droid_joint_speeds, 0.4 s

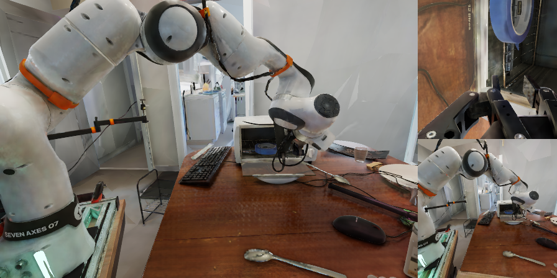R joints 5 51 4 -79 72 134 -26, 781 238 125, 28 76 -58, 21 54 81, 34. Camera 253 -460 407, 23 93 -28, 96 -26 -7

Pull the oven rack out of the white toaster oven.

[0.00, 0.00, 0.01, 0.00, -0.01, 0.01, 0.00, 0.61]
